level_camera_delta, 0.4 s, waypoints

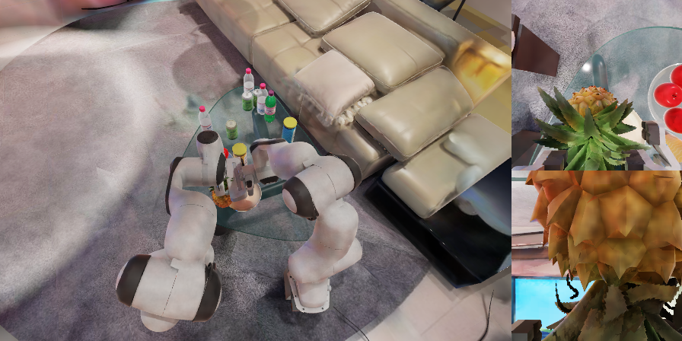R -163 1011 534, -97 6 -23, 23 0 -97, 78. L -158 966 527, 0 100 -1, -22 1 98, 35. Camera 1268, 0 86 51, 100 0 0

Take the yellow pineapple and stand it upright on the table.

R511512498501501499500 L500492503501499500490
